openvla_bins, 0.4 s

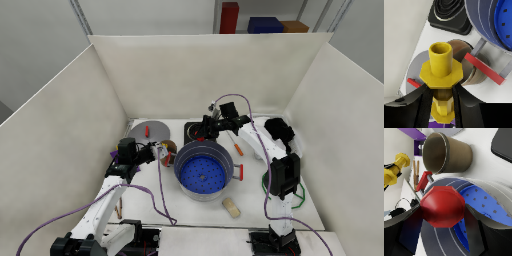R 43 40 804, -80 16 58, 61 20 77, 56. L -164 103 767, 62 -25 74, 40 92 -2, 24. Camera 873, -2 -65 -76

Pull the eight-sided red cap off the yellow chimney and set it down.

165 134 127 127 149 128 44 136 124 127 146 143 141 0
